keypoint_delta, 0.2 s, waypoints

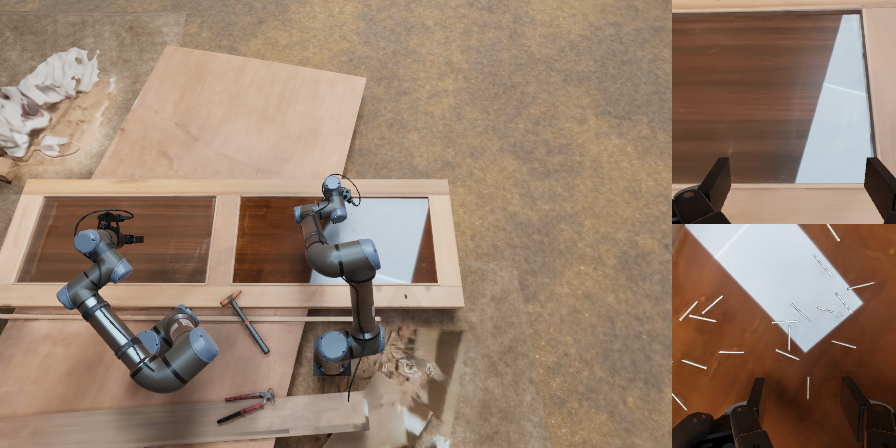R -5 1948 1025, -1 100 0, 52 0 -85, 52. L -780 1584 737, 0 89 46, 100 0 0, 87. Camera 1977, 1 89 45, 100 -1 0

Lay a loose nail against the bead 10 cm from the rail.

R500504498521500466479500534
